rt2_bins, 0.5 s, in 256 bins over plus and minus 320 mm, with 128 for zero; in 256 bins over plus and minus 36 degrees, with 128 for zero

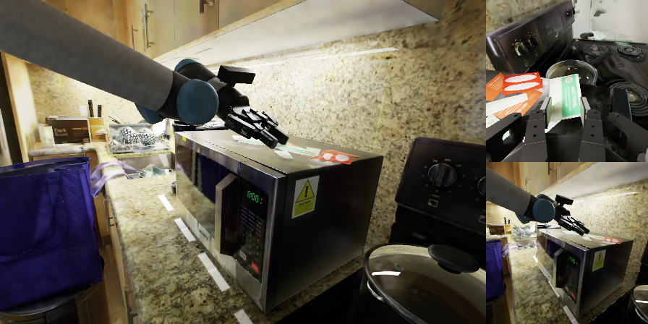R 714 -184 327, 10 -89 -44, -100 -8 -5, 34. Camera 325 -457 403, 71 65 -27, 69 -73 5

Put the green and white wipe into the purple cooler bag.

0 128 129 128 128 128 128 254
